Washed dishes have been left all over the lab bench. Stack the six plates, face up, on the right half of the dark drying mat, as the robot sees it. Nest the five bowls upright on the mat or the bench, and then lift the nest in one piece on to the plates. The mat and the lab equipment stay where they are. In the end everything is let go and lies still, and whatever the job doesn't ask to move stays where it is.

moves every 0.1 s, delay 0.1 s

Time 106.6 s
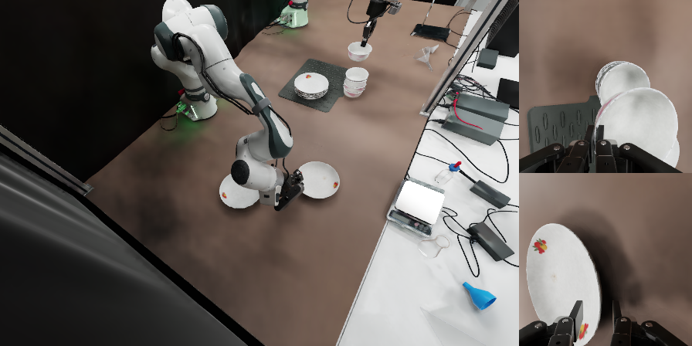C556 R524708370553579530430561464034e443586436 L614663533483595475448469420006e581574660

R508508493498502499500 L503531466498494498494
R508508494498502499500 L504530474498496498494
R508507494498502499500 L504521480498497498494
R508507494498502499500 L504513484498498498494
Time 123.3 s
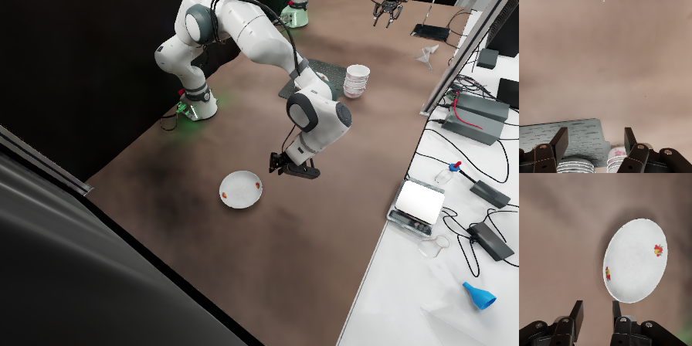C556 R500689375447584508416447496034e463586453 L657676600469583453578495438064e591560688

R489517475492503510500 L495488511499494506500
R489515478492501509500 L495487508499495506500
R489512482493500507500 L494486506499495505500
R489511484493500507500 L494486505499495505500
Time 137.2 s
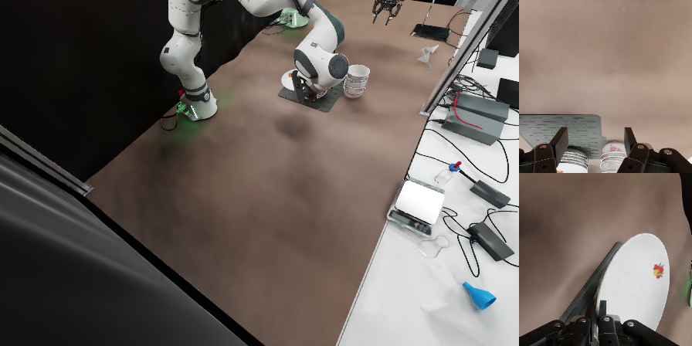C556 R540675475487574566483433572007e457566479 L657674605467580450584500446064e591559690

R516501531499511501493
R515499533499512501493
R516496535499513501493
R516495533500513501493
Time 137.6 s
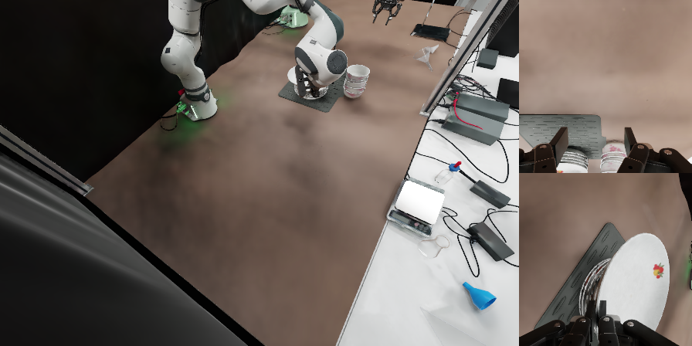C556 R546677486493573568490432573007e457565482 L657674605467580450584500446064e591559690

R515498533500512501493
R513501530500511501493
R512503526499510501493
R507502518499508501493
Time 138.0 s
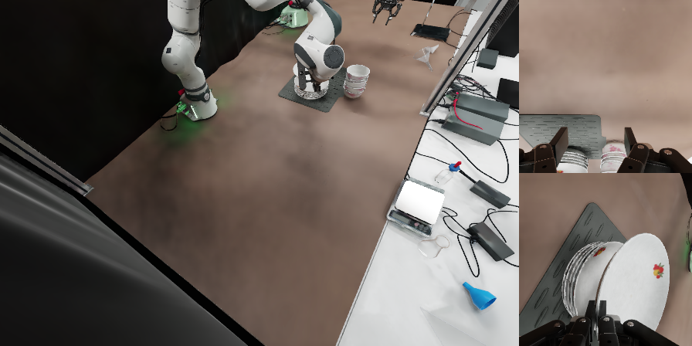C556 R551677495500573569498431573007e457564485 L657674605467580450584500446064e591559690

R504505511499506501493
R502506506499505500493
R502508503499505500493
R502508503500504500493
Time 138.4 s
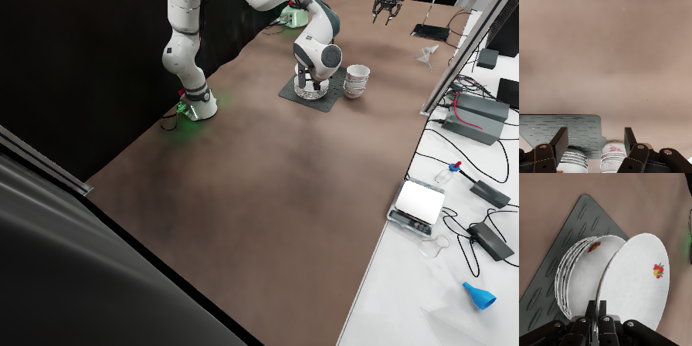C556 R553679499503573568501432573007e457564486 L657674605467580450584500446064e591559690

R502508504500504500493
R503509504
R504510503
R504511502
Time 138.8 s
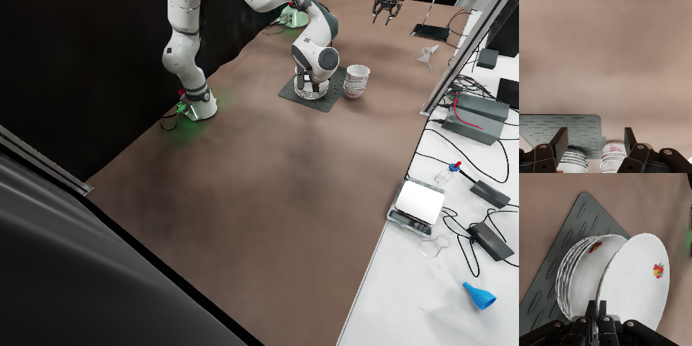C556 R552681499504573569503431573007e457564486 L657674605467580450584500446064e591559690

R504509501
R504508501
R505506501
R505504501
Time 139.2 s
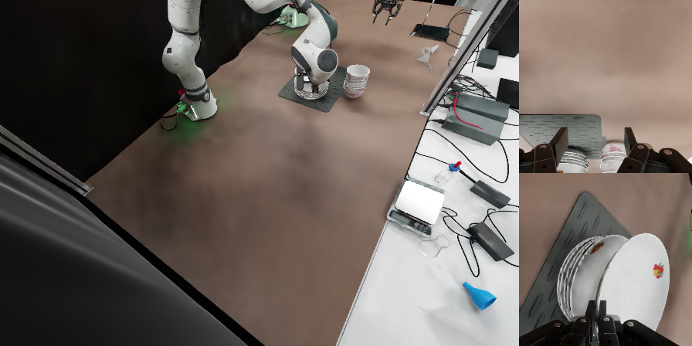C556 R552683500504573568504431573007e457564486 L657674605467580450584500446064e591559690

R505504501
R505504501
R504503501
R503503500
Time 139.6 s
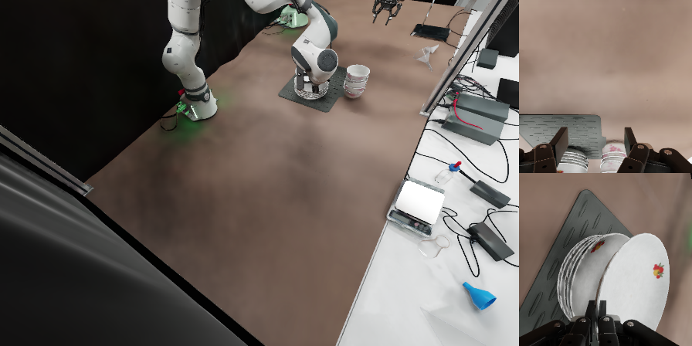C556 R553683500505573568504432573007e457564486 L657674605467580450584500446064e591559690

R502501499
R501500498
R501499498
R501498498
